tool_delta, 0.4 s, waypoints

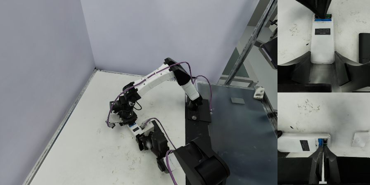R -39 792 500, -13 99 -9, -55 0 83, 0. L 22 808 419, -52 38 77, 83 -1 56, 54. Camera 826, 1 73 68, 100 -1 0

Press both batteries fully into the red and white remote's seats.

R495499512501496500500 L471498495501489501466
